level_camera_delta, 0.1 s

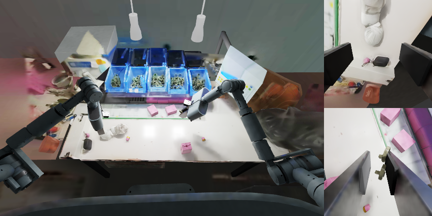R 116 710 465, -47 87 14, 33 2 94, 22. L -322 718 393, -13 99 -4, 33 0 -94, 77. Base. Head -2 54. Camera 853, 0 82 58, 100 0 0

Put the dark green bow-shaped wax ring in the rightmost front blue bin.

R519468536501528503478 L500500500500500500499 B500500500
